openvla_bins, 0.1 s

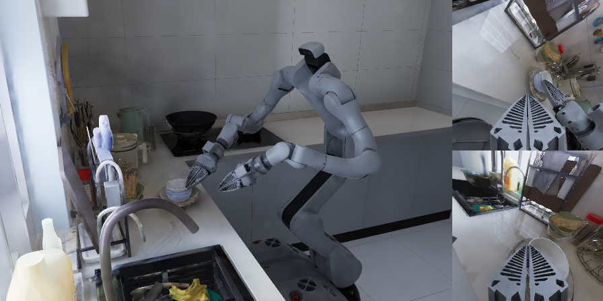R -165 155 1738, -56 72 -42, -82 -43 37, 2. L -22 162 1669, -74 48 47, -41 -88 25, 0. Base. Camera 837, 0 -94 -34

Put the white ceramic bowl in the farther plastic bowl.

128 128 128 128 128 128 42 128 128 128 128 128 128 0 128 128 128
